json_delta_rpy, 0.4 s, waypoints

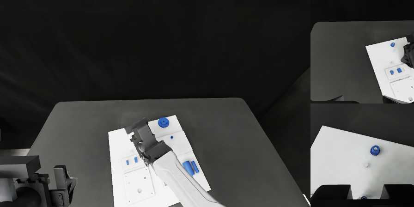R 498 31 26, 54 31 -78, 49 -87 -1, 11. L 341 243 228, 76 -2 -65, -3 -100 0, 74. Camera 269 -7 642, 63 -4 -77, -6 -100 1

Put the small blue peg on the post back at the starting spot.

{"right": {"position": {"x": -0.4, "y": 0.2, "z": -3.1}, "rotation": {"roll": -0.3, "pitch": 0.2, "yaw": 0.0}, "grip": 0.02}, "left": {"position": {"x": 0.3, "y": 0.0, "z": 0.1}}}
